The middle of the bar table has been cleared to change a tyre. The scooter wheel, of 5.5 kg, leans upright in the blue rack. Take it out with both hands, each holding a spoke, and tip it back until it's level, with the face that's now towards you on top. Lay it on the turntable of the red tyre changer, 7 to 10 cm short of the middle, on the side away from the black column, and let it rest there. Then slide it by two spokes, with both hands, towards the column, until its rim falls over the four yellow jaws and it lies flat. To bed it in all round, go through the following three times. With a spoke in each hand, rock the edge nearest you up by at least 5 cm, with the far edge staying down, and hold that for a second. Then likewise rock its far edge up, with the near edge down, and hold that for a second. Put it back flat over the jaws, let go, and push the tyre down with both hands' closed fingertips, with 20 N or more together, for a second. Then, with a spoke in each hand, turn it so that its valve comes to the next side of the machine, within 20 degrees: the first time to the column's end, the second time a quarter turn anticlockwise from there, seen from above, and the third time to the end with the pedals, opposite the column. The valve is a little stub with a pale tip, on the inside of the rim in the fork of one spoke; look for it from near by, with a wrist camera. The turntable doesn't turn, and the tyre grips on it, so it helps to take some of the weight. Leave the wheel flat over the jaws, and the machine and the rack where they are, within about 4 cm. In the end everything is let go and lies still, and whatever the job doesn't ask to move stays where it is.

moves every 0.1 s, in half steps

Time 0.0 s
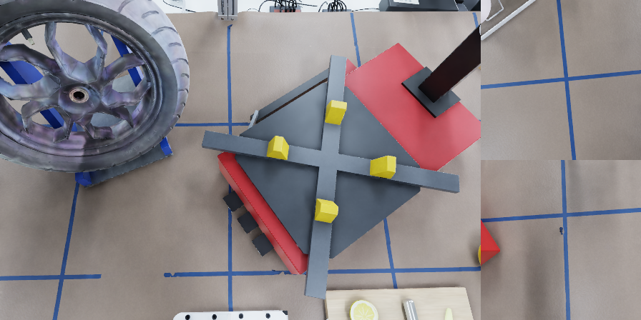C570 R705645308489599506599511495087 L296638317498600507600502493088

R500492500500500500460 L500492500500500500460
R500484500500500500460 L500484500500500500460
R500474500500500500460 L500474500500500500460
R500464502 L500462502
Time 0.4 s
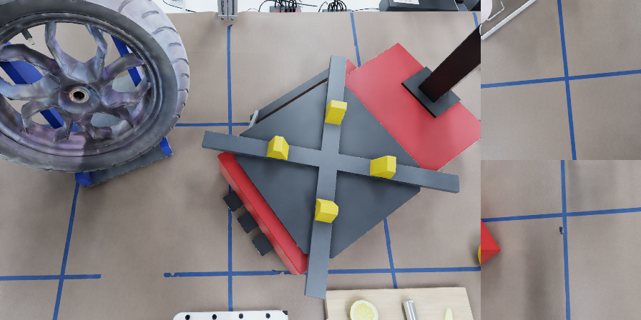C570 R705644308489599506599511495068 L296637317498600507600502493072

R498458502500500500460 L502458502500500500460
R498454502500500500471 L502454502500500500467
R498464502500500500484 L502464502500500500481
R498474502500500500484 L502474502500500500484
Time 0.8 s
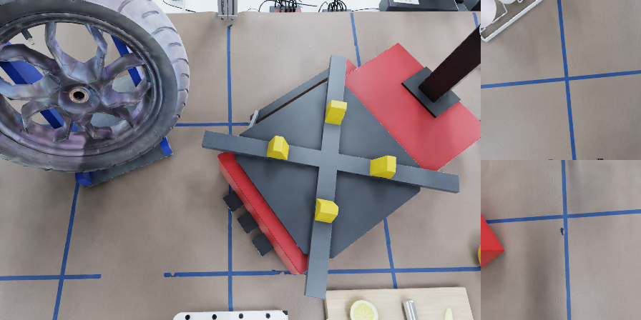C570 R705639308489599506599511494036 L296633317498600507600502493039

R500484502500500500492 L502484502500500500489
R500490502 L502490502
R500494502 L502494502
L502496502
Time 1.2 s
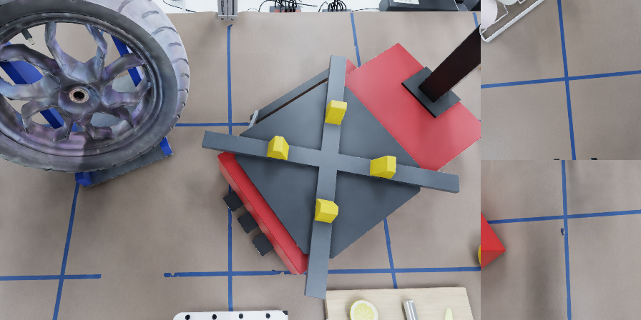C570 R705638308489599506599511494032 L296631317498600506600502493032

L500496502
hold
hold
hold
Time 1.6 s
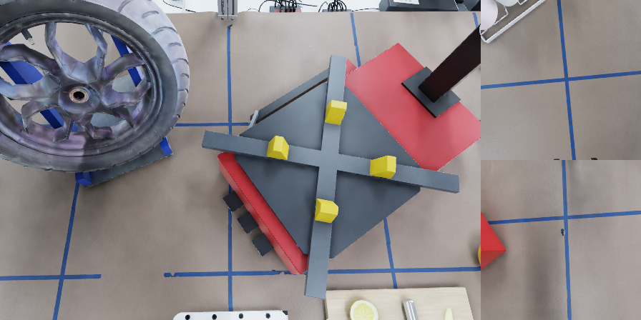C570 R705637308489599506599511495032 L296631317498600507600502493032

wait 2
R486498503502492498500
R446492508504474494500
R385480516507446486500
R310466517511414480500
R234452510515384473500
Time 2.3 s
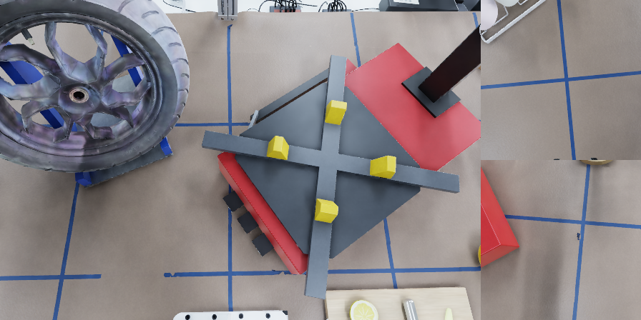C570 R693635310493599507599506514032 L296631317498600507600502493032

R272458504513402480500
R227446484517384479500
R295458479513414486500
R246442455519394485500
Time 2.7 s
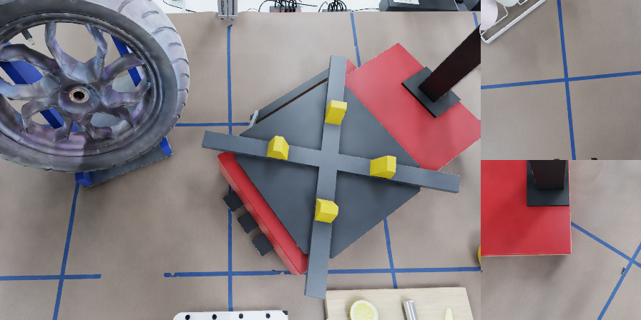C570 R663629310498599511583496555032 L296631317498600507600502493032

R306454459514418492500
R257432431520398491500
R314446441516422495500
R275424410520404497500
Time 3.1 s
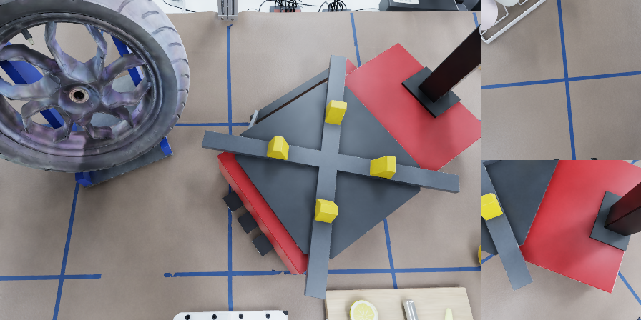C570 R639623305496599517560489579032 L296631317498600507600502493032

R258406385524394499500
R302420401520414501500
R306410387522412503500
R334412390520422505500
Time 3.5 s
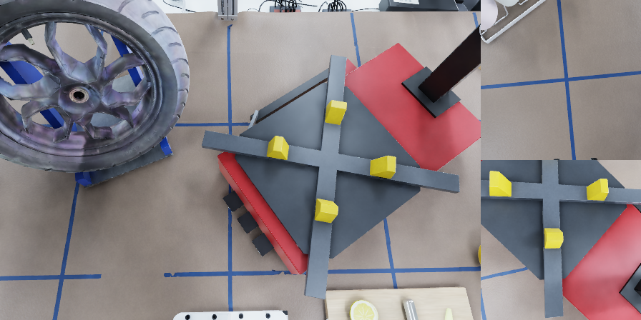C570 R611612292488597523521480596032 L296631317498600507600502493032

R367424405516436505500
R407444429512454506500
R444466456506472504500
R471482475504486502500
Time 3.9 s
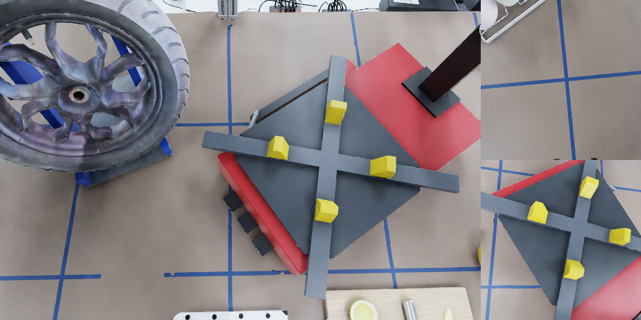C570 R598605283481595525502475597032 L296631317498600507600502493032

R488492488502494500500
R494496494
hold
hold
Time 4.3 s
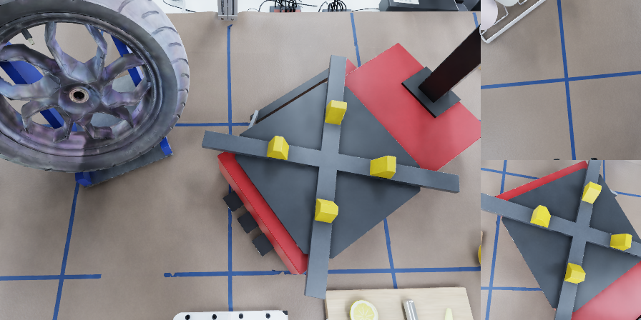C570 R597604281480595525499474597032 L296631317498600507600502493032

hold
hold
R496506510502498500500
R483518535506492500500
R459540574514484499500
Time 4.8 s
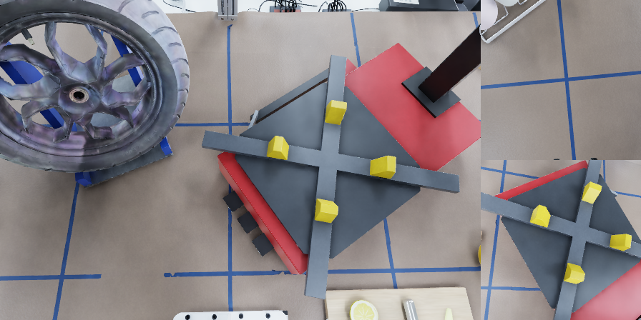C570 R596604282480595526498474596032 L296631317498600507600502493032

R424562619526474497500
R384584660536466497500
R335602694546458496500
R358582657538466499500
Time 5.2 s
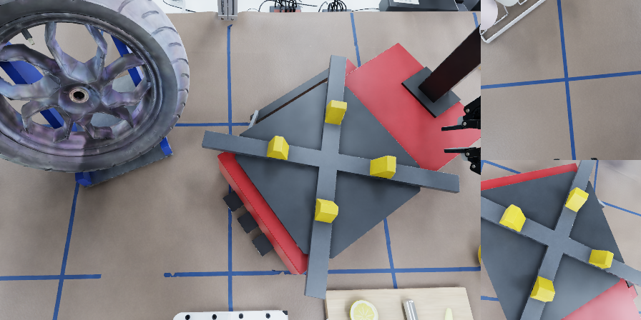C570 R584613300477591535485461591032 L296631317498600507600502493032

R316588667544462500500
R272590670550460502500
R309570633542468502500
R259572637548466506500
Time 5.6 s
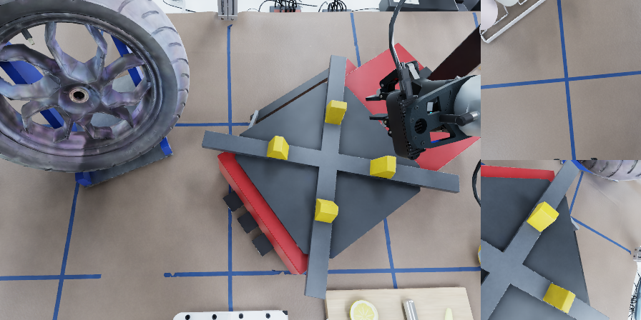C570 R561624319471583548472445579032 L296631317498600507600502493032

R315550595536476505500
R263552597542474508500
R213548588548472512500
R260538569540478511500
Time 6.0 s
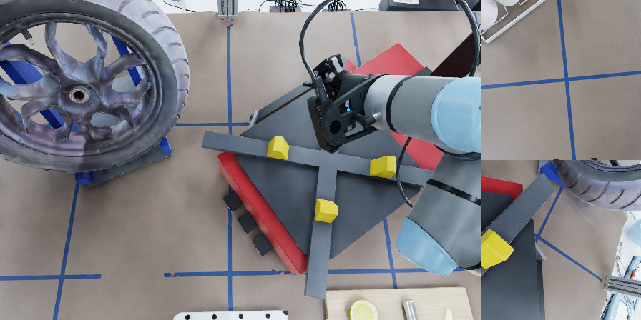C570 R533630331462572558466431564032 L296631317498600507600502493032

R220530556547478514500
R291518534534486511500
R257510521539486515500
R234498502541488517500
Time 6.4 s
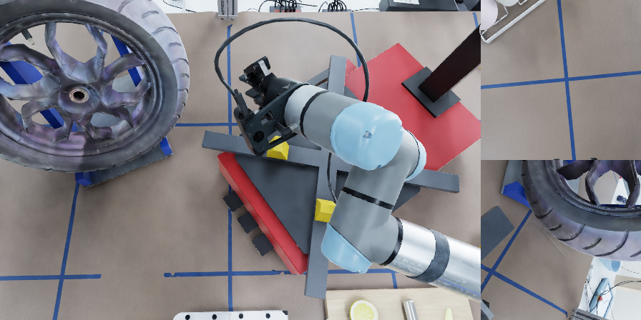C570 R504633337454560566465420549032 L296631317498600507600502493032

R284496498533490515500
R271486482533492517500
R279480470531494517500
R286474462529496517500
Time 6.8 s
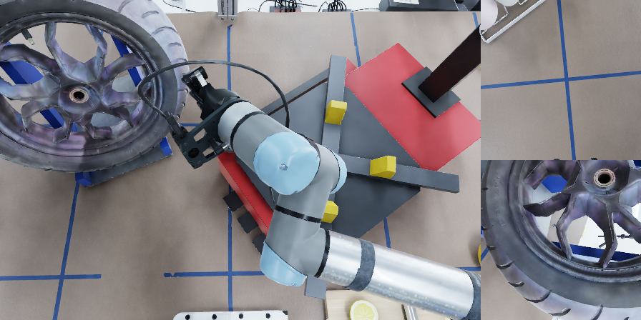C570 R479632336449548571469412537032 L296631317498600507600502493032

R310472459527498515500
R357476463518500511500
R405482473512500508500
R445488484506500506500
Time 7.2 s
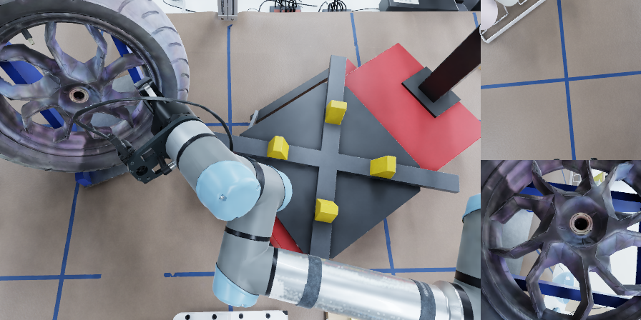C570 R457629331445538575474407527032 L296631317498600507600502493032

R472494491
R486498497
R494500500
hold
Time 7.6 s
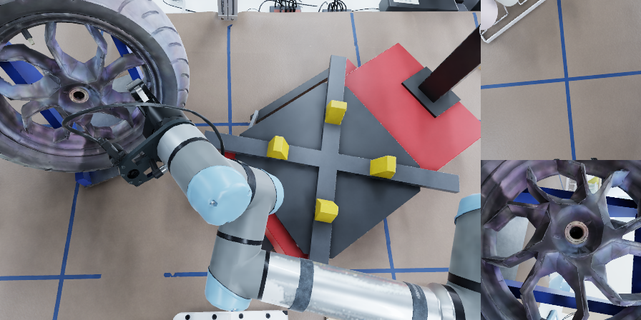C570 R455628330445536575475407526032 L296631317498600507600502493032

hold
L508504498500502502500
L530516489502510508500
L561530476503520516500
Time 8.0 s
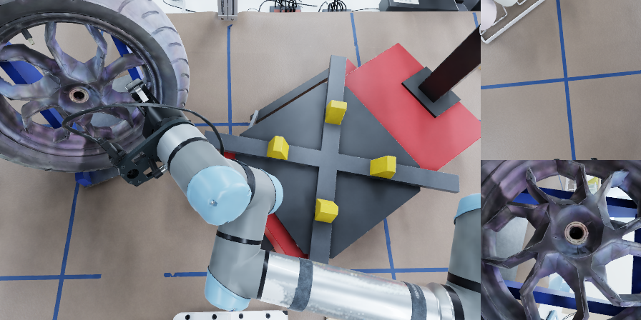C570 R454629330445536575475407526032 L297631317497600507600503491032

L603544458505532524500
L646550443511544530500
L689544425517556531500
L731526410525564529500
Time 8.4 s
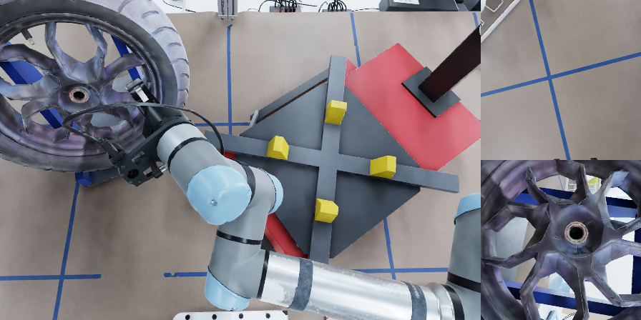C570 R454629330445536575475407526032 L310637312488599510597513478032

L692512427523552521500
L717486416529554515500
L743454403534556505500
L697456421528544501500
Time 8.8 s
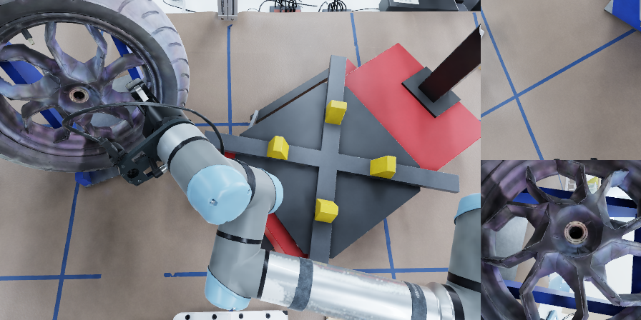C570 R454628330445536575475407526032 L339637301484595526586527456032

L727426406532546491500
L744396395533546481500
L695408415527536481500
L711382406527536473500
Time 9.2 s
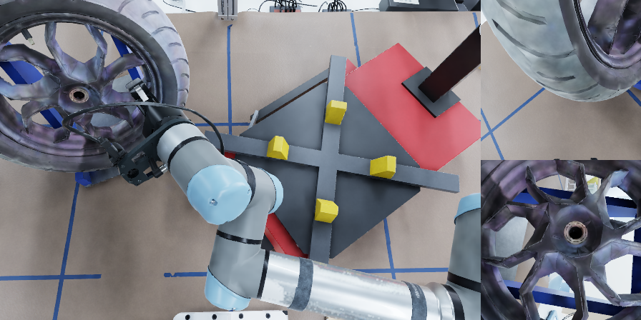C570 R454628330445536575475407526032 L366627290495591540578529445032

L707366405525532467500
L661390426519524473500
L657382426517522471500
L634388435515518471500
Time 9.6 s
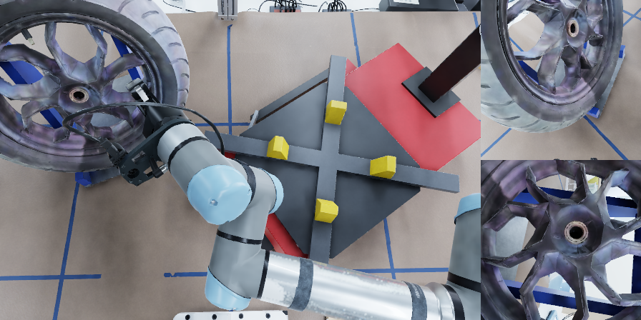C570 R455628330445536575475407526032 L387613280510587548574525438032

L608406448511514476500
L575432463507510482500
L545458478504506490500
L524476489502502494500
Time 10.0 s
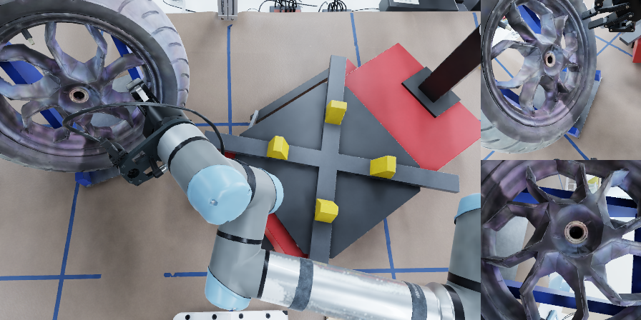C570 R455628330445536575475407526032 L397604275520584551573522435032

L512488494
L506494498
L502498498
hold
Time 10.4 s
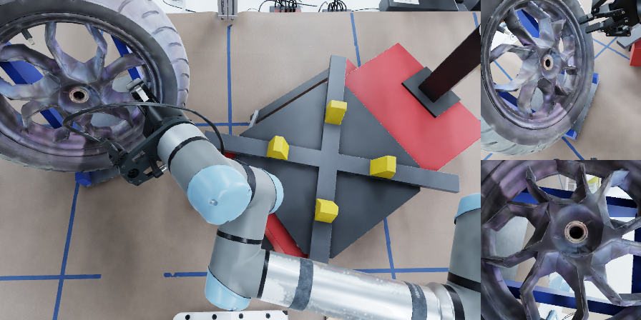C570 R455628330445536575475407526032 L399603274521584551573521435032

hold
hold
L496506506502500502500
L491518520506500508500
L481538541513500516500
